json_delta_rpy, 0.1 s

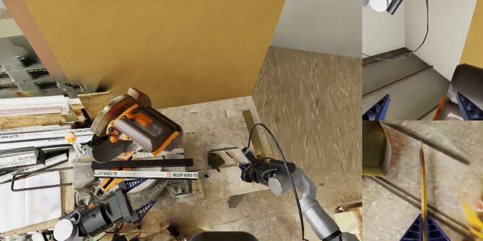R 504 -204 11, 51 44 -74, 65 -76 -1, 6. L 323 166 283, 44 -89 15, 90 43 -10, 80. Camera 67 56 1196, 50 0 -87, -1 -100 -1

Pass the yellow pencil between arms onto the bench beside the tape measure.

{"right": {"grip": 0.00}}
